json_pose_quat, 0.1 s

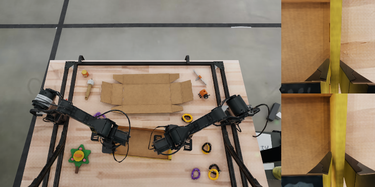R -142 -136 23, 0 1 -100, -10 -99 -1, 11. L -109 168 24, -1 -1 -100, 9 100 -1, 8. Camera -301 6 1047, 41 1 -91, 0 -100 -1
{"right": {"position": [-0.142, -0.136, 0.023], "rotation": [0.005, -0.999, 0.051, -0.001], "gripper": 0.011}, "left": {"position": [-0.109, 0.168, 0.024], "rotation": [0.004, -0.046, -0.999, 0.004], "gripper": 0.008}}

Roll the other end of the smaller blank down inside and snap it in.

{"right": {"position": [-0.142, -0.136, 0.022], "rotation": [0.003, -0.999, 0.051, -0.001], "gripper": 0.000}, "left": {"position": [-0.109, 0.170, 0.023], "rotation": [0.006, -0.042, -0.999, 0.000], "gripper": 0.000}}
